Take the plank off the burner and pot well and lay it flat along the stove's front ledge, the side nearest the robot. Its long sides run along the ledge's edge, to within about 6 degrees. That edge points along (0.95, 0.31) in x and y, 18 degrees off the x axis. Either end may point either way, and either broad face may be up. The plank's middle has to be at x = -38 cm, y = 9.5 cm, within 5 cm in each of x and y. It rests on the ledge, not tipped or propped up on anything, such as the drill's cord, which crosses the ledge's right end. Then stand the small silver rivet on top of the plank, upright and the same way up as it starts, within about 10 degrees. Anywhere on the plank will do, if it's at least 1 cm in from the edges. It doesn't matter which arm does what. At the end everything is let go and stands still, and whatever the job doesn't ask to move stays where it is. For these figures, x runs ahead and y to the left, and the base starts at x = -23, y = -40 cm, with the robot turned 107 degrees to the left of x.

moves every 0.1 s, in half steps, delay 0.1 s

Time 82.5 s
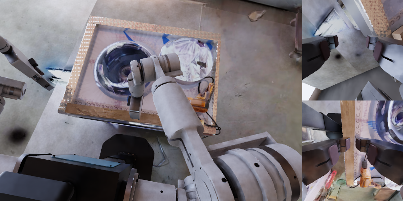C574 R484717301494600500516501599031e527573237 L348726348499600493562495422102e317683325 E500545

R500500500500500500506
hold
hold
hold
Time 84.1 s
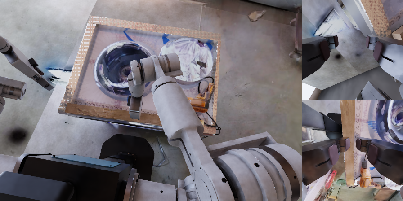C574 R484717301494600500516501599030e527573237 L348726348499600493562495422102e317683325 E500545

R500500500500500500506
R500500500500500500508
hold
hold
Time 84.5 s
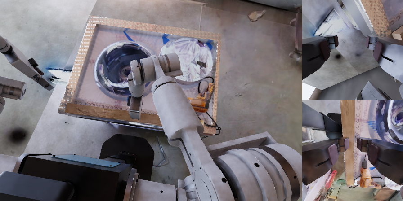C574 R484717301494600500516501599037e527573237 L348726348499600493562495422102e317683325 E500545

hold
hold
R500500500500500500506
R500500500500500500508
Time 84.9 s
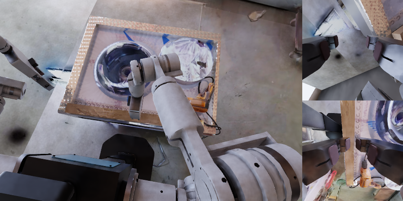C574 R484717301494600500516501599037e527573237 L348726348499600493562495422102e317683325 E500545

hold
hold
hold
hold
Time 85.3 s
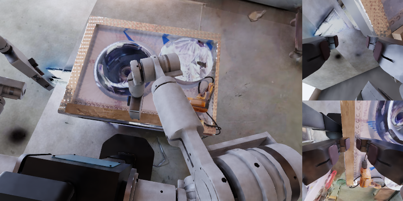C574 R484717301494600500516501599029e527573237 L348726348499600493562495422102e317683325 E500545

R500502500500500500506
R500500500500500500506
hold
hold
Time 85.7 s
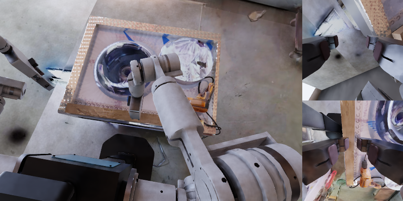C574 R484717301494600500516501599036e527573237 L348726348499600493562495422102e317683325 E500545

hold
hold
R500500500500500500506
R500500500500500500507
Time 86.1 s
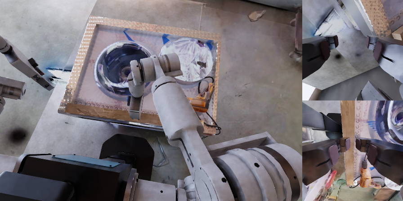C574 R484717301494600500516501599033e527573237 L348726348499600493562495422102e317683325 E500545

hold
hold
hold
hold
